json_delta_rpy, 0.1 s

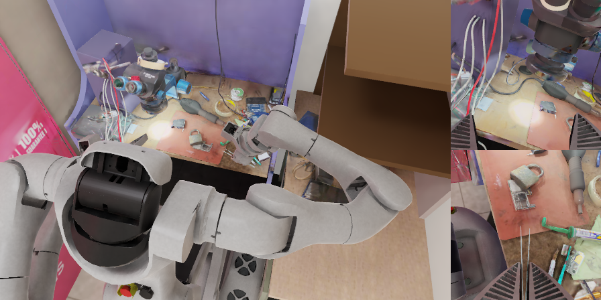R 427 -82 74, 35 31 -88, 92 -30 26, 8. L 344 272 146, 91 3 -41, 17 -94 30, 119. Camera -215 -220 993, 57 16 -80, 26 -96 0

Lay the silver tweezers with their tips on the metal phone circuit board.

{"right": {"position": {"x": 6.2, "y": 11.1, "z": -6.4}, "rotation": {"roll": 0.1, "pitch": 2.4, "yaw": 1.5}, "grip": 0.00}}
